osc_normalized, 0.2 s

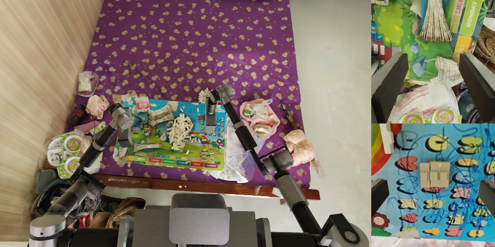R 573 -89 47, -1 -1 -100, 100 -1 -1, 67. L 457 286 141, 0 -1 -100, -100 -9 0, 36. Camera 20 29 1293, 41 0 -91, 2 -100 1

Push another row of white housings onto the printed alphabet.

[-0.102, 0.019, -0.015, 0.000, 0.000, 0.000, -0.59, 0.000, 0.000, 0.000, 0.000, 0.000, 0.000, 0.12]
